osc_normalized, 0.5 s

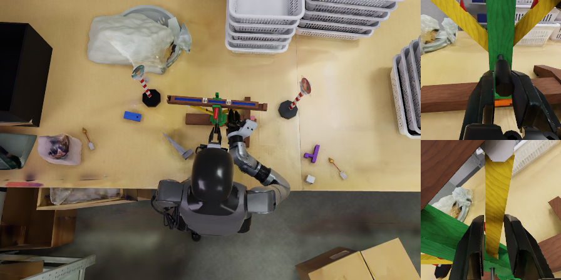R 324 -42 163, 97 15 -20, -2 -75 -66, 17. L 267 16 95, 100 -2 2, -2 -100 1, 15. Camera -48 9 1340, 21 2 -98, 10 -100 0

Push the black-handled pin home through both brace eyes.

[0.000, 0.000, 0.000, 0.000, 0.000, 0.000, 1.00, 0.034, -0.012, 0.007, -0.053, 0.062, 0.032, 0.70]
